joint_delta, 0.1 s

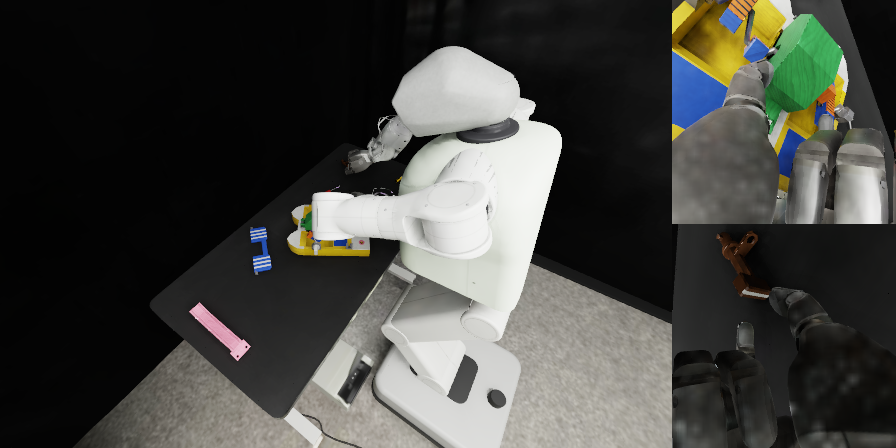R joints 96 -28 -81 56 -138 -29 -35, 553 -389 42, 67 -43 -60, -55 -84 -1, 29, tips -46 -77 197, -45 -116 198, -24 -79 96, -4 -83 91, 16 -88 80. L joints 81 -6 -36 88 -148 56 -40, 420 -16 103, 80 51 -32, 53 -85 -4, 66, tips -52 57 200, -52 135 200, -25 76 100, -5 79 94, 14 83 85. Camera -22 656 935, 36 -57 -74, -84 -54 0

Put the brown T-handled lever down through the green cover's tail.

R500506493498506497497501r500500500l500500500 L500500500500500500500503t500501500i500500500r500500500
